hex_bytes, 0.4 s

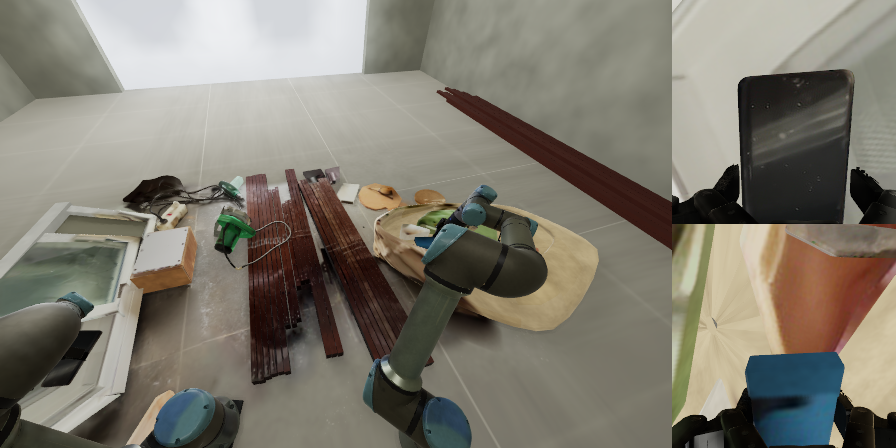R 463 883 751, -34 94 0, 1 0 -100, 63. L -862 903 273, 1 99 15, -100 1 0, 88. Camera 979, 0 71 70, 100 0 0

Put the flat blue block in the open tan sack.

8418058A3800800800AB37FB8017FB800800800000
